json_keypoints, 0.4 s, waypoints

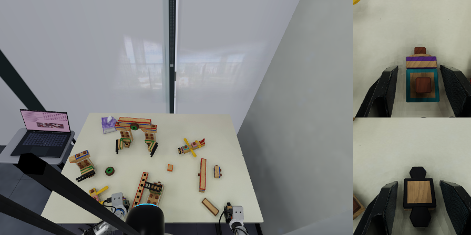R 192 -383 17, 86 -4 -50, -5 -100 -1, 46. L 233 187 26, 68 13 -72, 19 -98 0, 48. Camera -62 -68 1000, 68 -4 -73, -3 -100 2
{"right": {"points": [88.9, -378.8, 77.4, 194.0, -349.9, 17.2, 190.9, -416.2, 16.6]}, "left": {"points": [151.5, 170.8, 112.5, 239.7, 153.3, 26.0, 226.7, 220.4, 26.2]}}

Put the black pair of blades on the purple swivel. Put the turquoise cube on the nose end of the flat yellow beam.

{"right": {"points": [91.4, -378.0, 73.0, 194.7, -372.5, 11.4, 193.8, -392.5, 11.2]}, "left": {"points": [154.3, 169.8, 109.3, 237.9, 176.4, 22.9, 234.1, 196.0, 23.0]}}
